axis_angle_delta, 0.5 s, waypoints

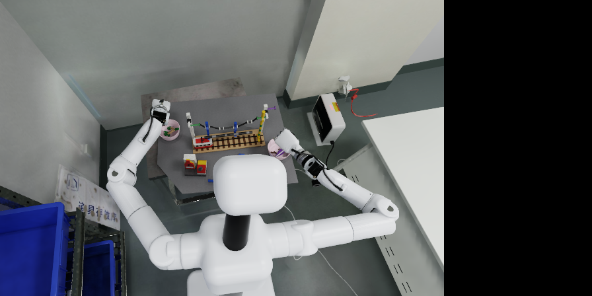R 458 -291 97, 38 7 -92, 70 63 33, 35, tips -39 123 190, -44 175 207, -50 121 152, -70 125 143, -91 131 136. L 628 246 157, 5 1 -100, 100 -5 5, 12, tips 22 104 201, 22 153 212, 33 118 159, 55 122 155, 77 127 151. Camera -101 28 1124, 48 -3 -88, -11 -99 -2

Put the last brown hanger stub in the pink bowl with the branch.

right position: 0.0 0.0 0.0; gripper: 4.0; thumb: 0.0 0.1 0.0; index: 0.0 -0.1 0.0
left position: 1.3 1.0 -7.2; rotation: -0.23 -0.39 0.89 3.5; gripper: 0.0
